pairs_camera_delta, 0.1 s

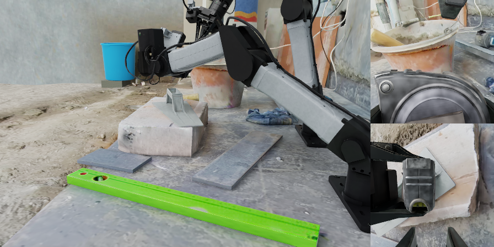R 48 -275 1086, -51 86 0, 39 23 89, 24. L -9 -198 1069, 53 -21 82, 83 30 -47, 67. Camera 305, 0 -96 -27

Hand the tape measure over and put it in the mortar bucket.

R: position x=-8 y=+7 z=-8 rotation rx=-3.4 ry=-0.4 rz=-0.1 grip=+1 | L: position x=+5 y=-17 z=-5 rotation rx=+1.9 ry=+0.5 rz=+2.4 grip=-40
